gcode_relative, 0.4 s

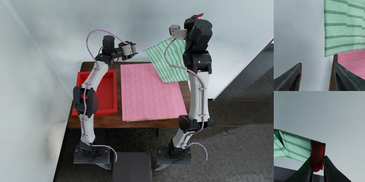R 445 -254 625, 98 -19 5, 3 36 93, 14. L 535 0 369, 49 -85 -19, -71 -27 -64, 48. Camera -169 -3 1009, 53 -1 -85, 1 -100 2

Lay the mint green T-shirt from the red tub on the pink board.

T1 G91 G1 X0.0 Y0.0 Z0.0 A0.0 B0.0 C0.0 S0.0
T2 G91 G1 X-0.2 Y0.2 Z-1.2 A0.1 B0.2 C-0.2 S47.8
